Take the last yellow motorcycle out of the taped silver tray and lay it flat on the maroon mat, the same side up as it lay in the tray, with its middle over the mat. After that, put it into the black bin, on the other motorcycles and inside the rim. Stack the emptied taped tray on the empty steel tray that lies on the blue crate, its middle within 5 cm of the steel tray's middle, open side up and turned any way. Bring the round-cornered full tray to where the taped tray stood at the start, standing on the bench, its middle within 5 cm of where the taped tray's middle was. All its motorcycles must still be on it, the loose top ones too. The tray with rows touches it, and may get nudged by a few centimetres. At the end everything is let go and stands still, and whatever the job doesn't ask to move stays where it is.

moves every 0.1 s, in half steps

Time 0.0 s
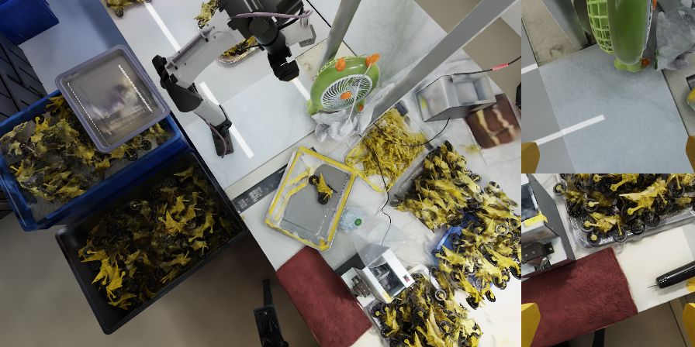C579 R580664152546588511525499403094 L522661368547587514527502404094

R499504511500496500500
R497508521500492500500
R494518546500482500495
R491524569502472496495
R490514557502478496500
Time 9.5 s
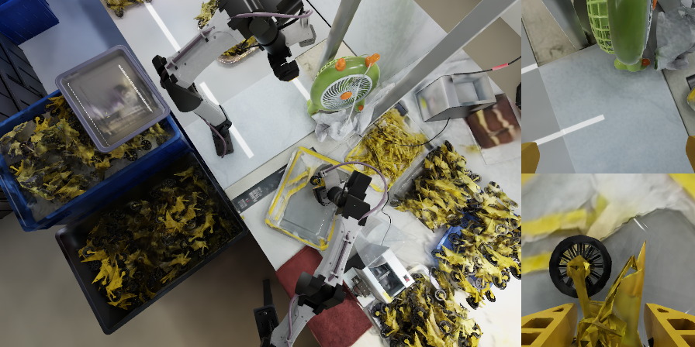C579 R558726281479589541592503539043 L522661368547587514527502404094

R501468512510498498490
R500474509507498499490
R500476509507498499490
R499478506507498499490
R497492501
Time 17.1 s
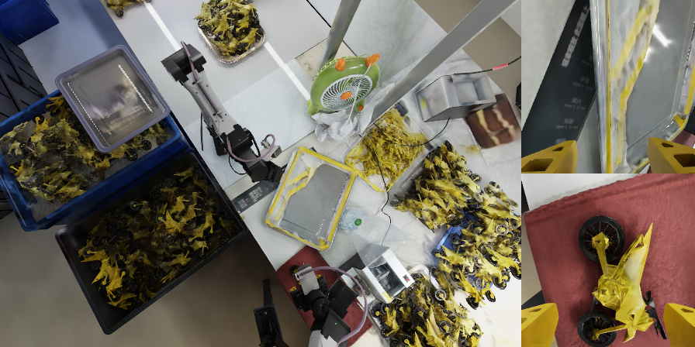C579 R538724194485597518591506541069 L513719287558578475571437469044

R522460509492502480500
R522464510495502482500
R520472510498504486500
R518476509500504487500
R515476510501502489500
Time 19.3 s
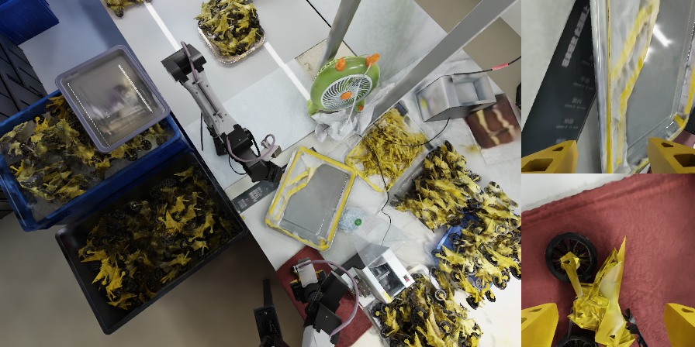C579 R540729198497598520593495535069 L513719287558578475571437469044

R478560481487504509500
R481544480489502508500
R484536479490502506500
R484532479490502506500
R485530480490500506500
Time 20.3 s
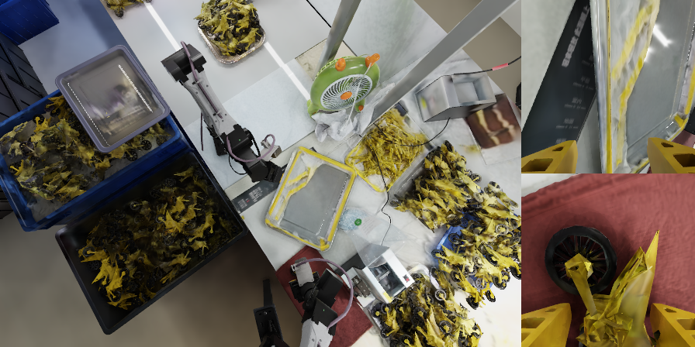C579 R538735196494599515594500534051 L513719287558578475571437469044

R498502499499500502486
R498502499499500502486
R498500499500500500486
R498500499500500500493
R498500499500500500493
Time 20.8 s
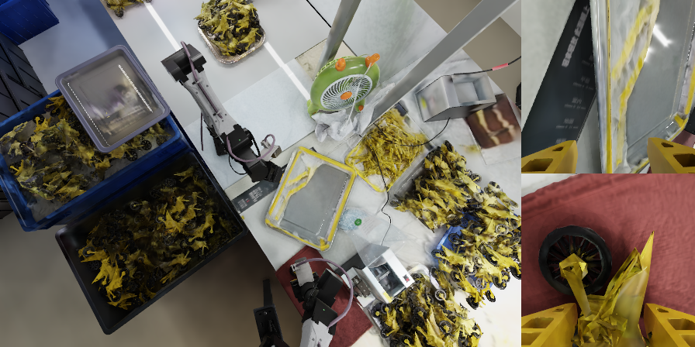C579 R538735196494599515594500534043 L513719287558578475571437469044

R498486499500500500493
R498474499
R501446503
R506420510
R520410527513500491490
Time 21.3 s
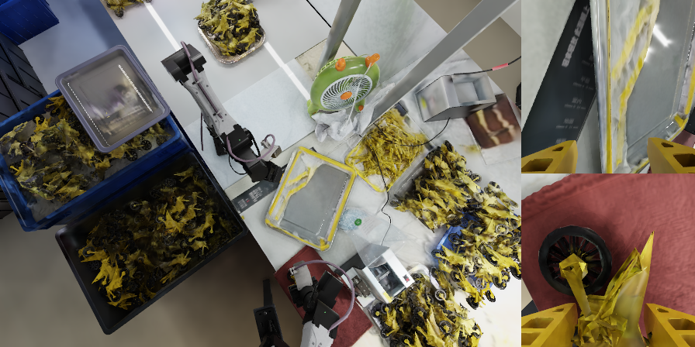C579 R535730193490599510594506534043 L513719287558578475571437469044

R524416534516500490490
R518442527512500493490
R516460523511500492490
R515468520511500492490
R513470519511500492490
R513470519511500492490
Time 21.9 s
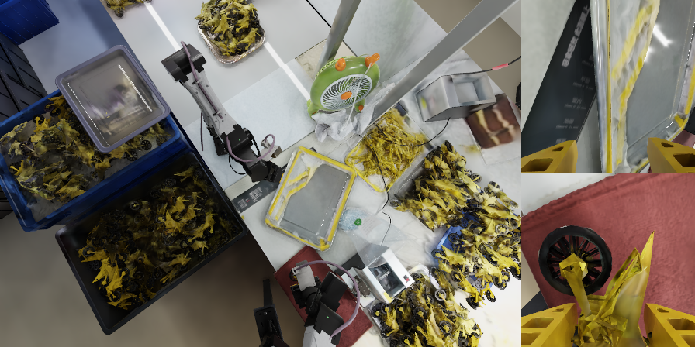C579 R537725194492599511594504534043 L513719287558578475571437469044

R514470518510500494490
R511474514509500495490
R506486510506500496490
R503494504
hold
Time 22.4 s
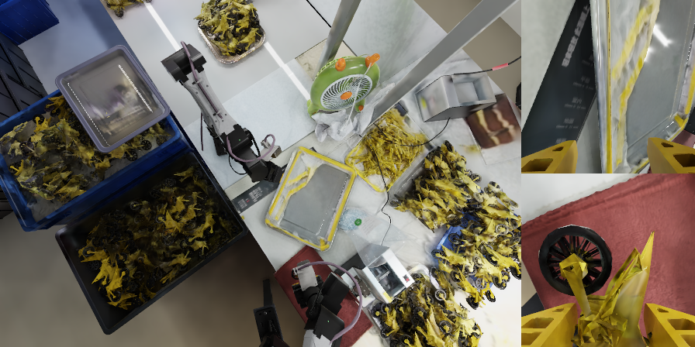C579 R538722196494599515594500534043 L513719287558578475571437469044

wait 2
R489496513
R479496525500498500490
R459494543500496500490
R448496553497496501490
R444500553
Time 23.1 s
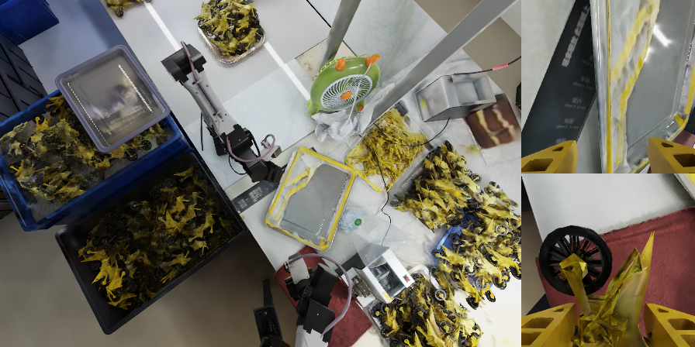C579 R531719204494598517592499540043 L513719287558578475571437469044

R440506551495502502490
R439506548493502501490
R437506552
R459508540496504500490
R457512535496506498490
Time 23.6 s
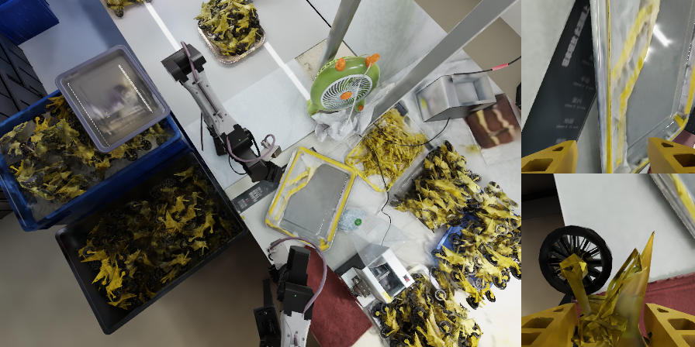C579 R518718214492598516590500543043 L513719287558578475571437469044

R449512537496504498490
R434510546496500498490
R452512535
R450514534496504498490
R444514533496504498490
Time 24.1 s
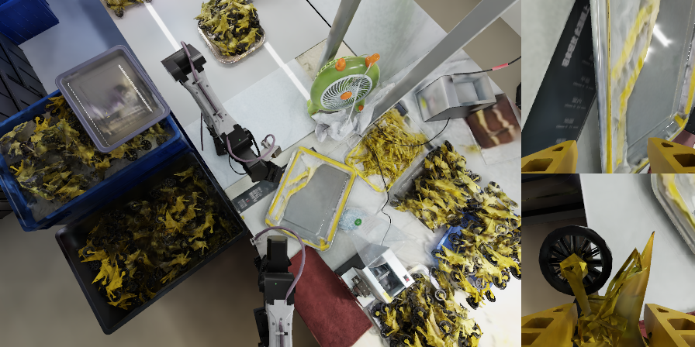C579 R507718220492598516589500546043 L513719287558578475571437469044

R428516539496502498490
R448516530
R447518528497504496490
R441518530497502496490
R424520532
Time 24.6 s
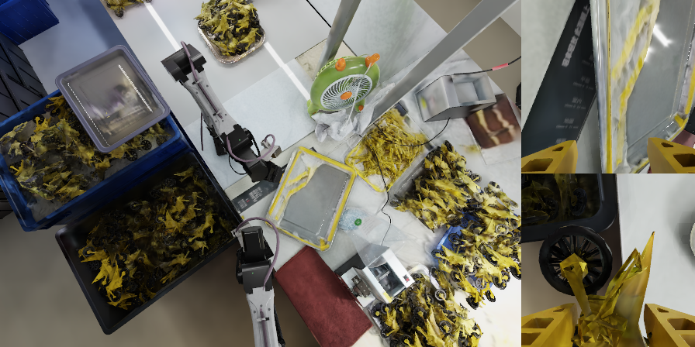C579 R491718227491598515587501549043 L513719287558578475571437469044

R446520525
R446520521497504496490
R439520522497502496490
R422522524
R441524516495502496490
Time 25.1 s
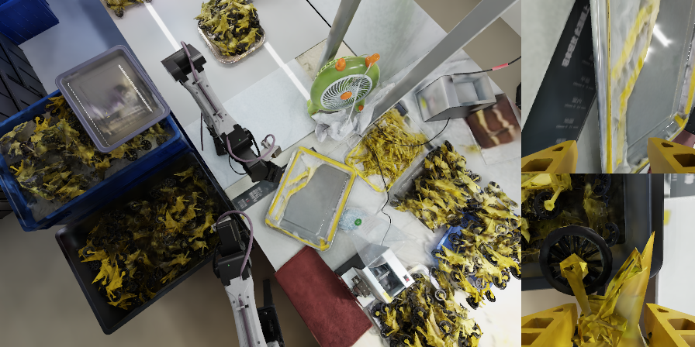C579 R476719232490598515586501551043 L513719287558578475571437469044

R443526512495504496490
R438524513496502494490
R423526512496500494490
R442526505495502496490
R444528502495504496490 L503506499
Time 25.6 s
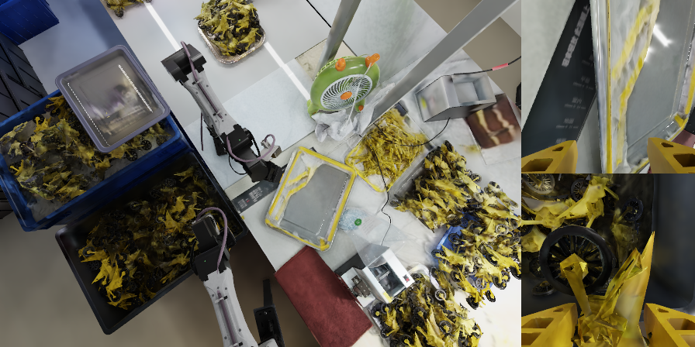C579 R463719234489598515585501553043 L513719287558578475571437469044

R439528502496504494490 L506512496
R421530502496500494490 L506520496
R441530498496500494490 L504520502
R445536498496502494490 L507528499
R440538500496504494490 L511536496
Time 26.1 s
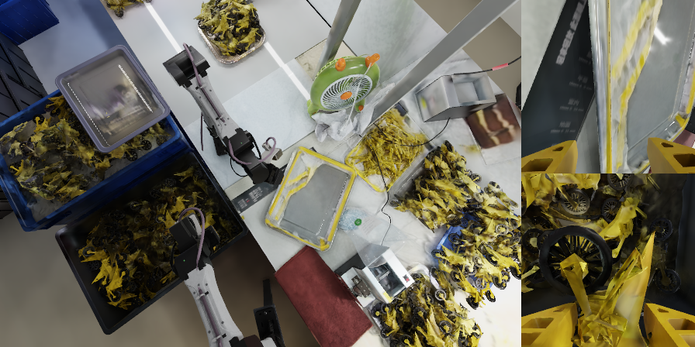C579 R448721235488598515584502555043 L515722285558577473570436470044

R432542498496502494490 L512542499
R444568495496502494490 L514544502
R464590496497502492490 L517544502
R485582499497504492490 L512534503
R502596492494504490490 L508524506
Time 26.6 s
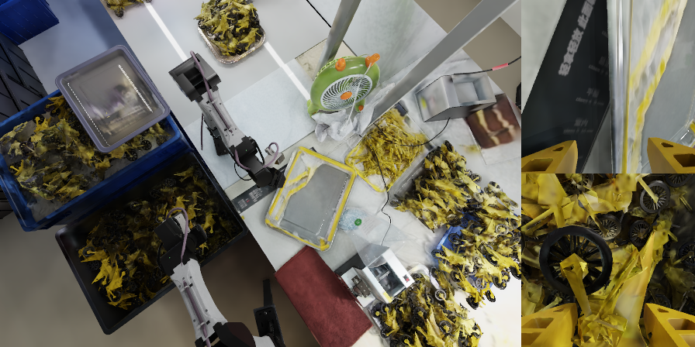C579 R436728236487598516583502555043 L517730284558577474571437469044

R510608489494504490490 L509512504
R518606482491502487490 L509506504
R524604474487502485490 L509504504
R521594479491502487490 L512504503
R518580482494502488490 L513504502
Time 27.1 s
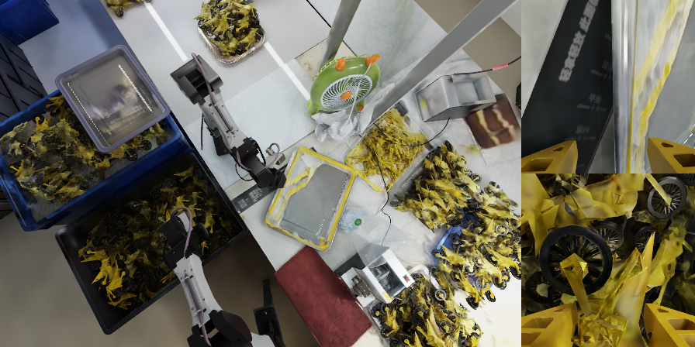C579 R436739237486598517584502555043 L518731284557578474571437469044

R522574477493502488490 L513504500
R520562476491500487490 L517502497
R519554478492500489490 L520500496
R518548480492500489490 L522500495500500500493
R518546480492500489490 L523502493500500500494
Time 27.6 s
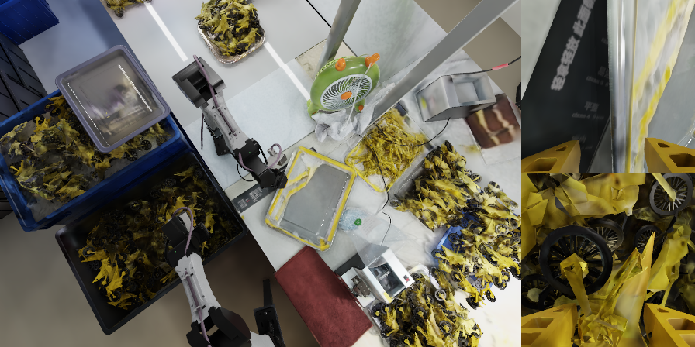C579 R436742237487598517584502555043 L519732283558578474571437469039

R518546480492500489522 L523504493500500500490
R518546480492500489522 L521506493502500501492
R517540479494500490513 L519506493
R511526487496500494500 L516506494
R506488492 L512506499
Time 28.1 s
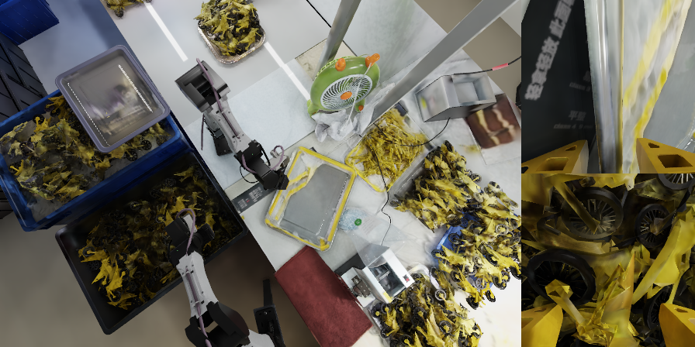C579 R438747234491599513584500555063 L522733282558577474570436468030

R503460495 L508506502
R506434492 L506506501
R500414496505500503500 L506506501
R492396507510500507500 L506506501
R486394515514502511500 L505506503
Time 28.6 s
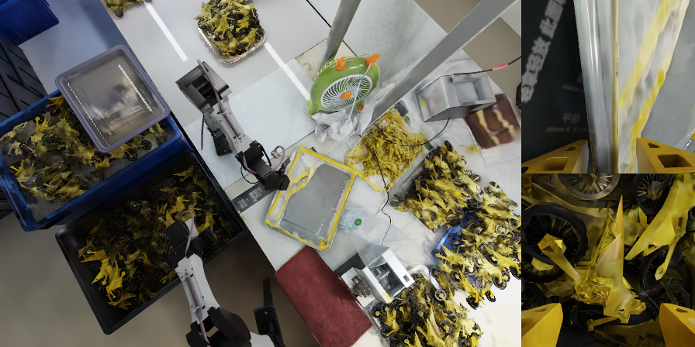C579 R442743229497600507584499555063 L522733282558577474570436469030

R481402522516502512500 L503506504
R482410520514502511500 L500506504
R482418518513500511500 L498506504
R482420518513500511500 L498506504
R484420519514500513500 L498504504
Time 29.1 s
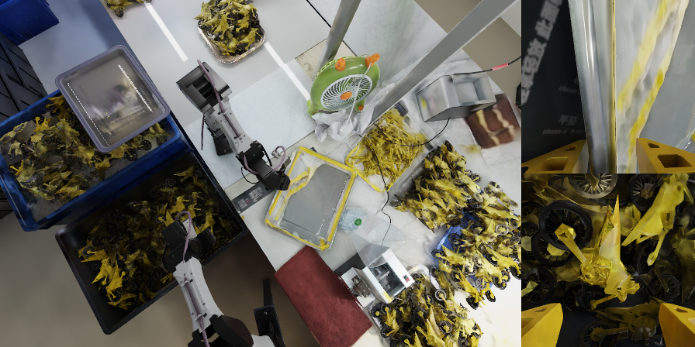C579 R442737229497600507584499555063 L523733281558577474570436469030

R483420521514500513500 L498504504
R482420518514500513500 L498504504
R482424518513500511500 L498504504
R484432519513500511500 L498504504
R482436520514500513500 L498504504
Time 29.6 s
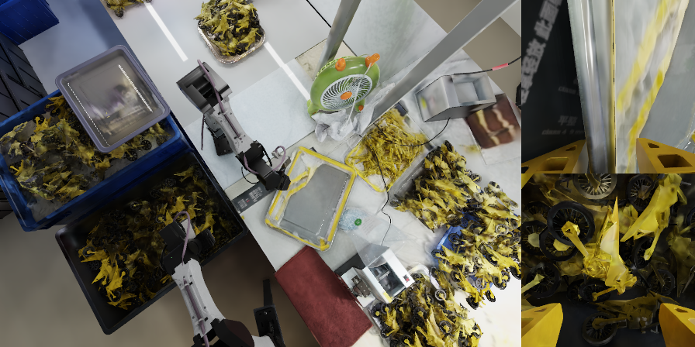C579 R442734229497600507584499555063 L523733281558577474570436469029

R482440518514500513500 L498504504
R484440519512500512500 L498504504
R484440519513500511500 L498504504
R485450517511500510500 L498504504
R491468509505500507500 L498504504
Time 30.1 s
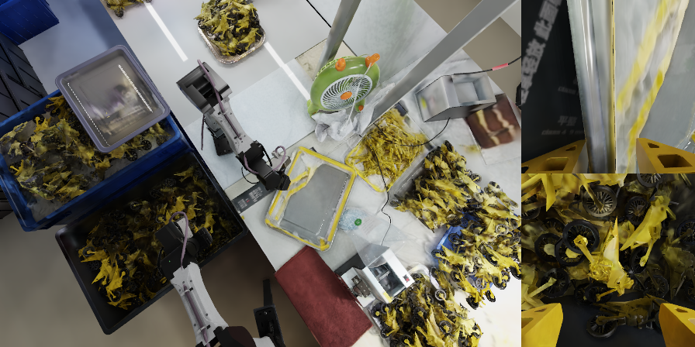C579 R440727231492599513584499555063 L523733281558577474570436469029

R497490501 L498504504
L498504504
R501504498 L497504505
R500504500 L498504504
L498504504
L497504505
R500504500 L497504505
R501506498 L496504505
R501506498 L497504505
R501506498 L498504504
R501504498 L498504504
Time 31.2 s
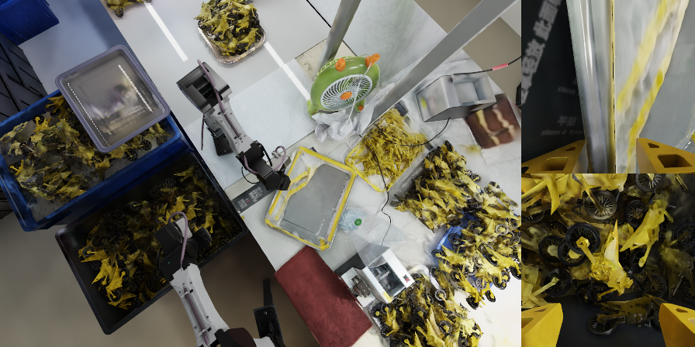C579 R440726232492599514584499555063 L523733281558577474570436469029

R504494495 L498512504502500501490
R506484492500500500500 L497518505502500501490
R519464478504500502500 L496516503
R530442466507500503500 L495512506
R531446464507498503500 L492512507
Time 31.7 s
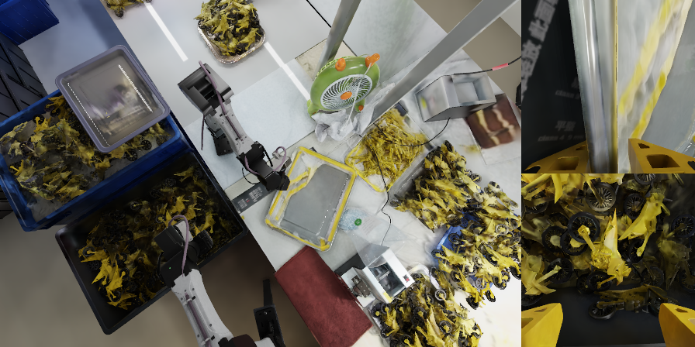C579 R442720229490598515584500555063 L524734281558577474570436469019

R537450456507498503500 L492512507501500503480
R547466445504498502500 L492512507501500503480
R554466435502496501500 L493510505502500501486
R539472452 L493510505502500501486
R541470451504496502500 L493510505502500501486
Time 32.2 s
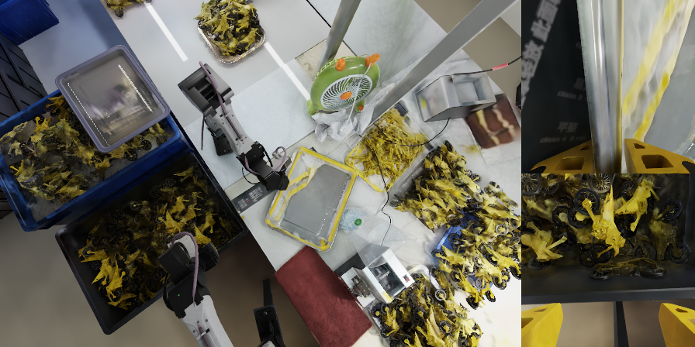C579 R449710220487597520584500555063 L524734281558577474570436469014

R547476443504494500500 L493510505
R555470431504494500500 L492510507
R543474447504494502500 L492510507
R542476449504494502500 L495504506501500498490
R546480442501494498500 L493498505498500495490
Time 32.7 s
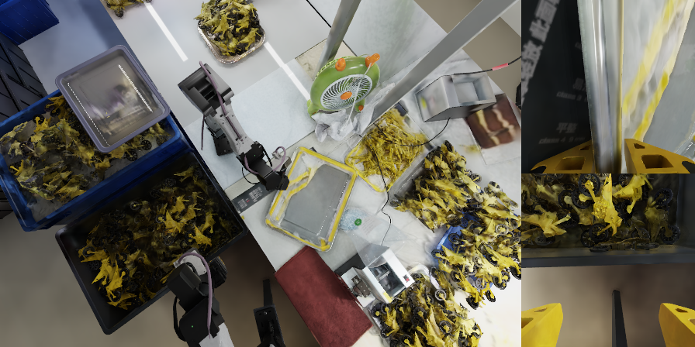C579 R457702210483596524583501556063 L524734281559576473570435469014

R554476433501494498500 L495492506498500490490
R539480450504494500500 L495492506497500492490
R539482450504494502500 L495480506496498485490
R546484442501494498500 L496468505494498480490
R552478434501494498500 L500458504491498473490
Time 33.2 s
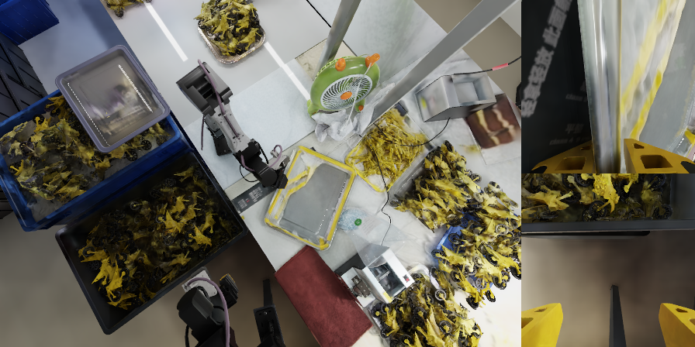C579 R466693200481594527582500558063 L523734282564571471565430471013

R539484452504494502500 L504456500492498476490
R536486453504494502500 L508448497489496472490
R542488445501494498500 L512436493487496467490
R549480439501494498500 L512430493486496464490
R535486455503494499500 L516428490487496467490
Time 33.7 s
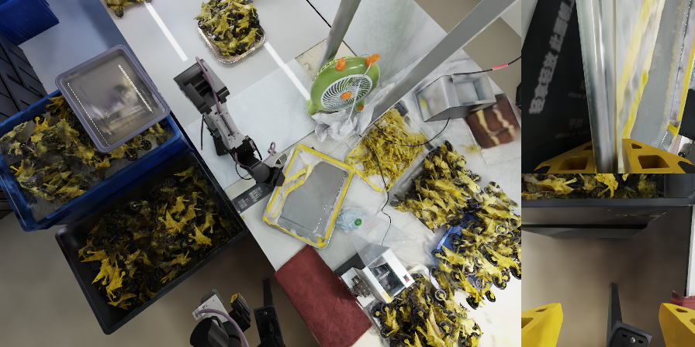C579 R474685189477592531581500559063 L522731284571562468557422474011

R536480453504494500500 L516400490485496466490
R544472446504494502500 L514376489485498466490
R534472457505494503500 L512380488486498469490
R515476478507494503500 L521384484482496469490
R503490493504494502500 L521398484484494474490
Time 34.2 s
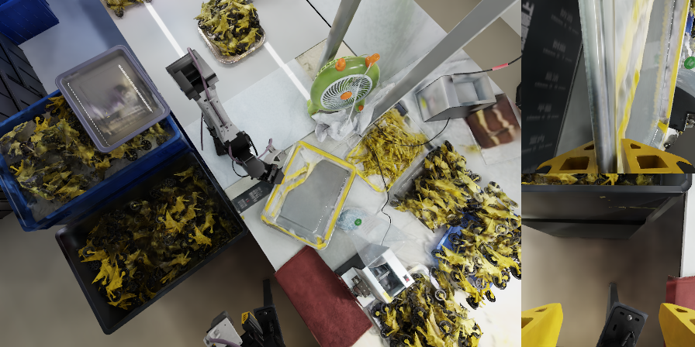C579 R481680180475591533580500560063 L521723284575557466550418474010

R504498495 L521406484484494477490
R505498494 L523400480483494476490
R503496493 L526392477479494474490
R503494495 L527390475477494474490
R501494498 L529392472477494474490
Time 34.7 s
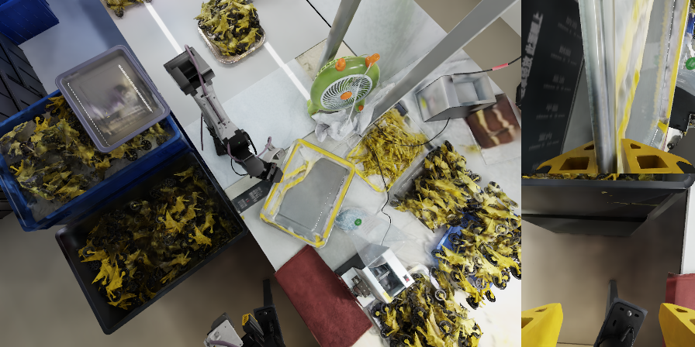C579 R482679179475591532579500561063 L520722286575558467551418472010

L529396472479494474490
L529398472479494474490
L529398472479494474490
L529398472479494474490
L529398472477494474490
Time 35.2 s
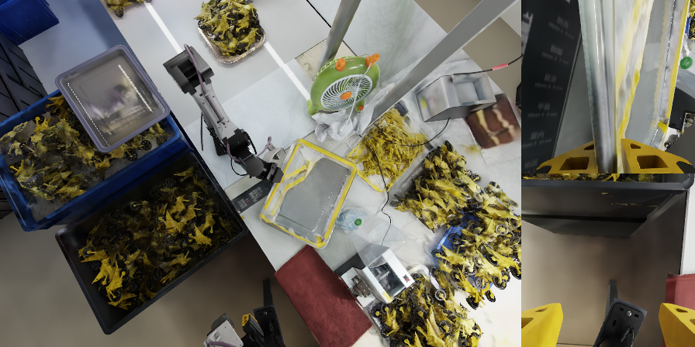C579 R482679179475591532579500562063 L520721285575557466550418472010

L527410475480494477490
L519438485487494485490
L509472495495496493490
L503494499
hold
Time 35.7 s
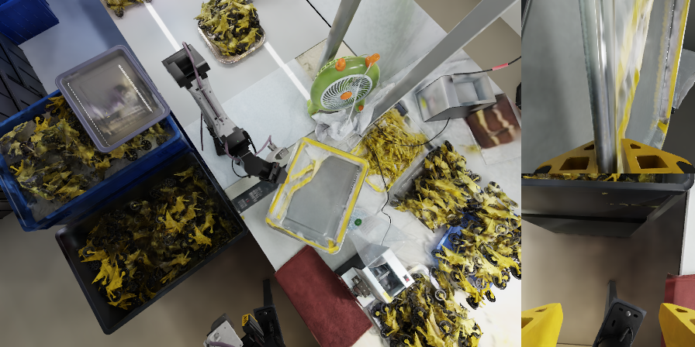C579 R482679179475591532578500562063 L524709282582546465541411481010

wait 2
L493498492499506502490
L487494485499510502490
L471480468501522503490
L456468452502532505490
L445456440500542504490
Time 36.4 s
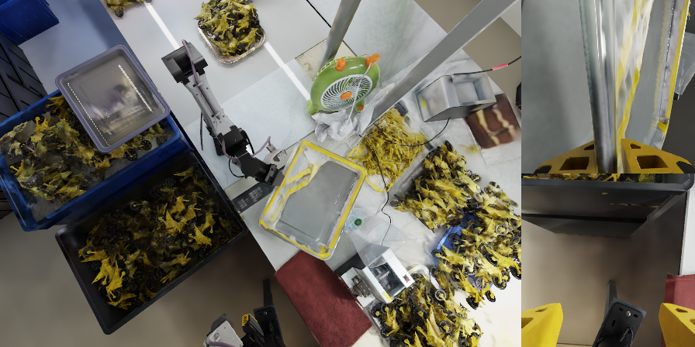C579 R482679179475591532578500562063 L520708280579548461541412476010

L439446433497546505490
L447456444500540504490
L444460446502540505490
L438460450504542506490
L441464456502538505490
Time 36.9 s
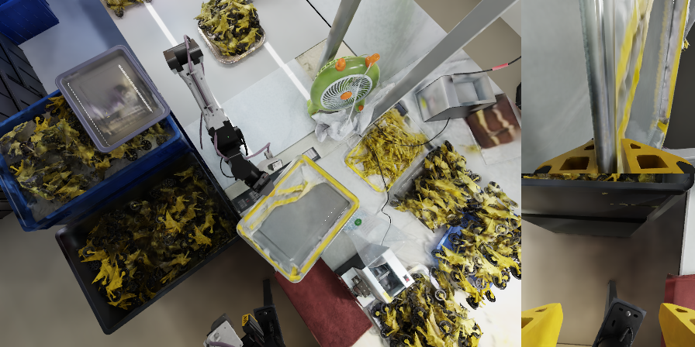C579 R482679179475591532578500562063 L508699269563552443537414463010

L438456454499542506490
L431454454499544506490
L437460461500540504490
L429458459498544504490
L425456462500546504490
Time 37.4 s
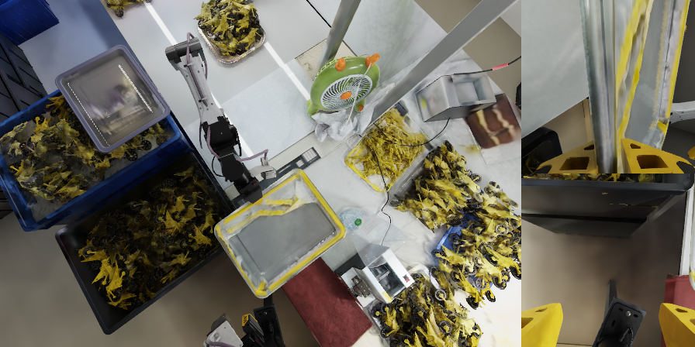C579 R482679179475591532578500562063 L497693263547555431529416454010

L432460467500540504490
L425456466496544503490
L419456470496546503490
L427462476498542504490
L420460477498544504490
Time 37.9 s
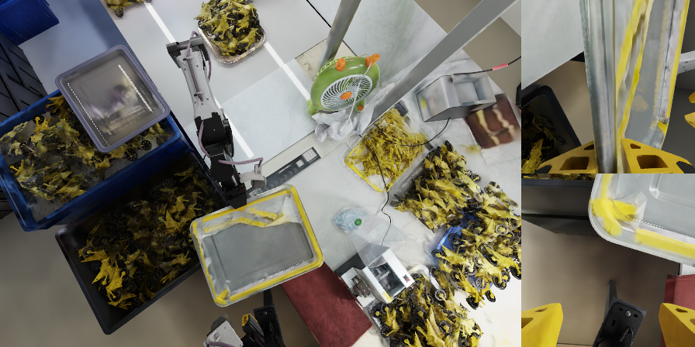C579 R482679179475591532578500562063 L486687258531556423519417448010

L415458479496546503490
L425464481496542505490
L418462485496546505490
L409462490498548504490
L419466492498542504490
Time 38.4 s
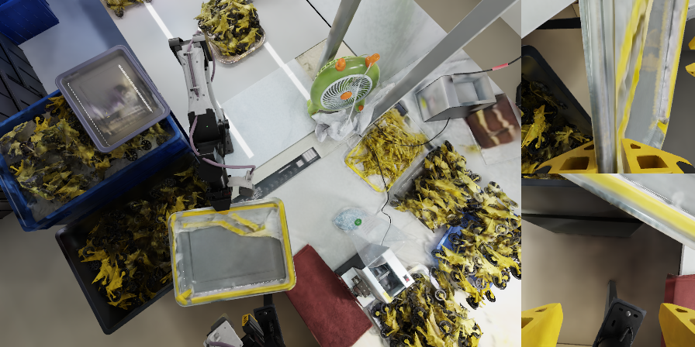C579 R482679179475591532578500562063 L472680255511556418505417444010

L414464494496546505490
L410464499497550505490
L422472500497542505490
L413470505497548505490
L406470510499550506490
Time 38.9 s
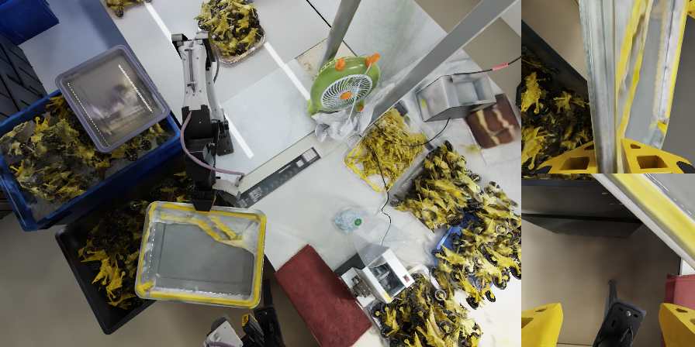C579 R482679179475591532578500562063 L459675255492556417492417445010

L420474510499544506490
L414474512499548506490
L407476518499552506490
L421484517501546507490
L414484523501550507490
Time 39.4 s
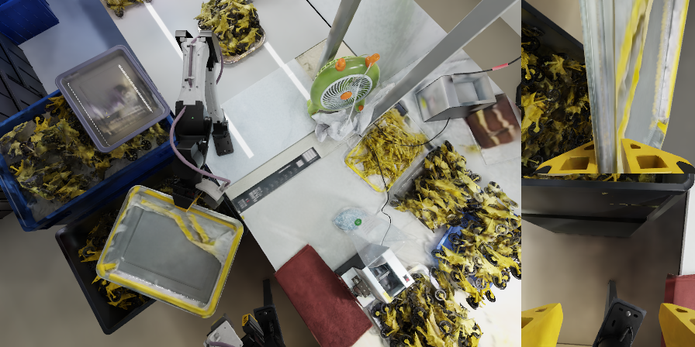C579 R482679179475591532578500562063 L445671258472555421479416450010

L408486529503552508490
L422488524503544508490
L416486531500550509490
L413486538500554509490
L426490533503546508490
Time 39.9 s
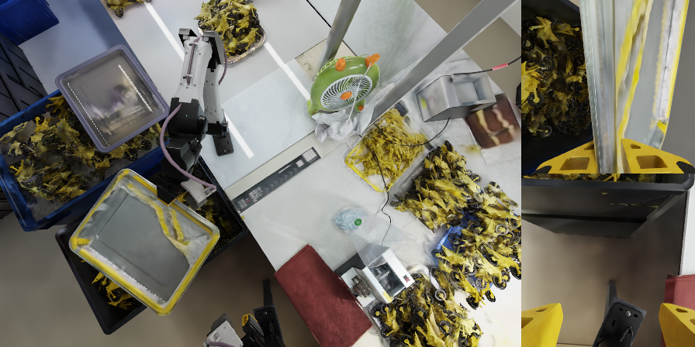C579 R482679179475591532578500562063 L433669263454555430467416456010

L420490541502550510490
L414490550502554510490
L428492543502546510490
L425490550501552512490
L423490558501556512490
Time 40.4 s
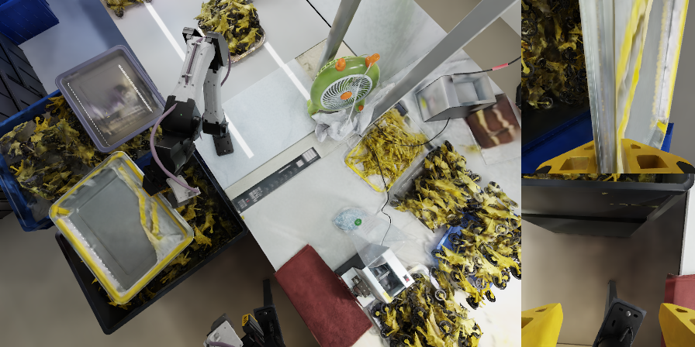C579 R482679179475591532578500562063 L422668269439554442458416466010

L436492549504546511490
L431492560503552512490
L428492567501556512490
L423492583501564512490
L423492592501568512490
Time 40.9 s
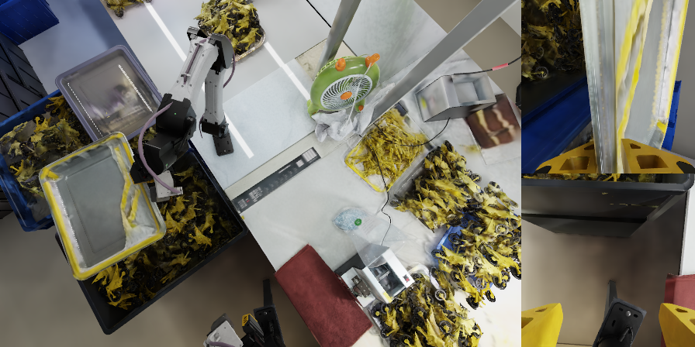C579 R482679179475591532578500562063 L411669279425553460451415480010

L430490595501570512490
L436488596500570513490
L442486598500570513490
L446484603502570514490
L454484604502570514490
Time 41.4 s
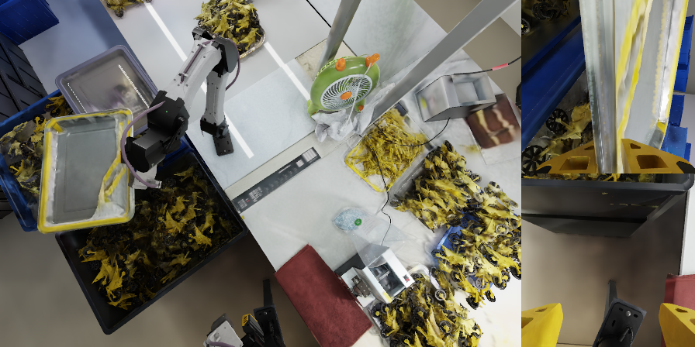C579 R482679179475591532578500562063 L402670294417554488445416500010

L460482605502570514490
L467482606504570515490
L471482606504570515490
L478482605506570516490
L484484603507568517490
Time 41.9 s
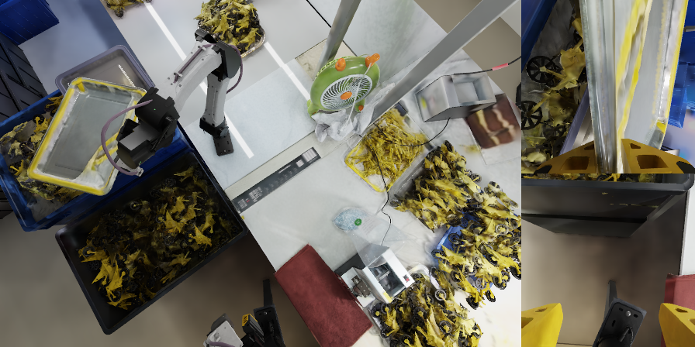C579 R482679179475591532578500562063 L399671312421558518445419522010

L484480574508552520490
L488478567510548520490
L492478567514544518490
L495480571516544517490
L491476556517534519490
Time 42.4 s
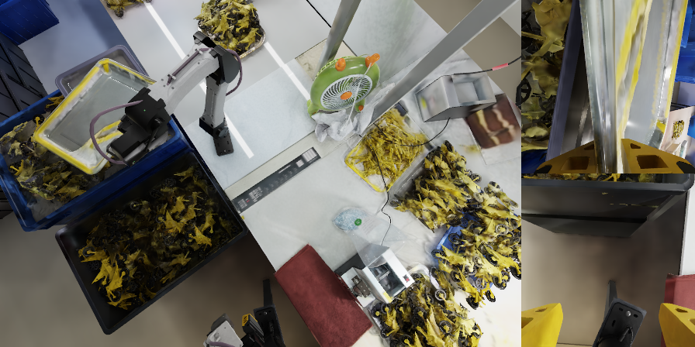C579 R482679179475591532578500562063 L400672321429561535451422538010

L489474550519530520490
L490474548520526518490
L491476551523526516490
L491474547525522517490
L492474545526520515490
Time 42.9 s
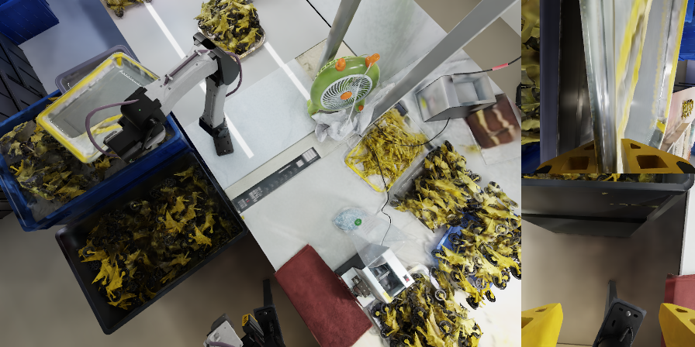C579 R482679179475591532578500562063 L401673326434562542457423547010

L491474538526516515490
L490472540528516516490
L490474540529516514490
L490474540529514514490
L489472532529512514490
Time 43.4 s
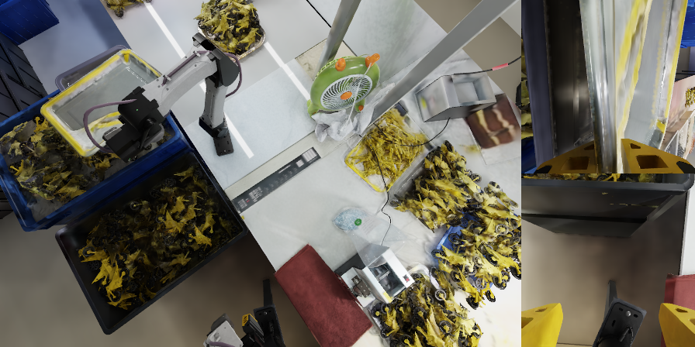C579 R482679179475591532578500562063 L402673328437563546460423550010

L488470530529508514490
L487472527529506514490
L487472527531504515490
L487472527531504515490
L488472525529504514490
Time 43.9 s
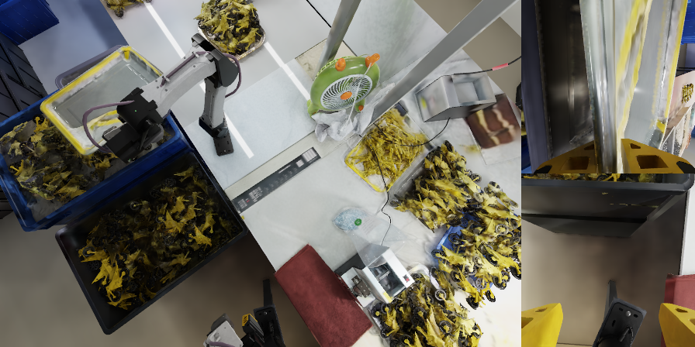C579 R482679179475591532578500562063 L402673329438561549461422548010

L488474521524504514490
L490476517519502511490
L491478514514502511490
L492482512511502510490
L494488508510500507490
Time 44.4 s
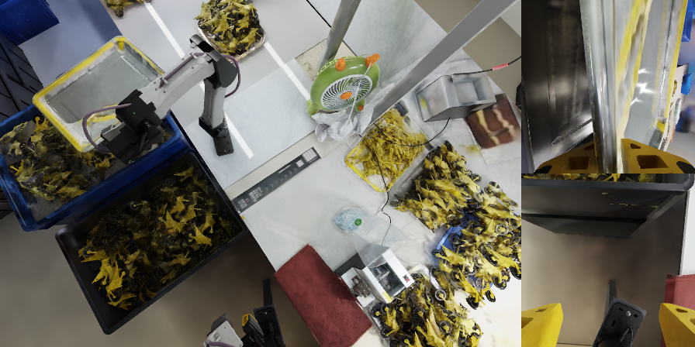C579 R482679179475591532578500562063 L400670331436554554465417543010

L497492505507500503490
hold
hold
hold
L501504498
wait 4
L500514500
L500524500
